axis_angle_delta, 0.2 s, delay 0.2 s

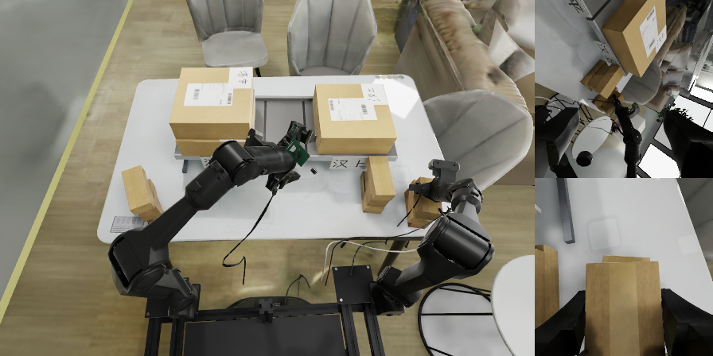R 295 -467 107, 49 -10 -87, -20 -98 0, 60. L 244 -35 386, 45 -64 -62, 51 -38 77, 83. Camera -136 49 954, 50 0 -87, -1 -100 -1

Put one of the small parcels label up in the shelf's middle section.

right position: 0.8 1.3 4.3; rotation: 0.75 -0.44 -0.49 5.8; gripper: 4.9
left gripper: 8.3
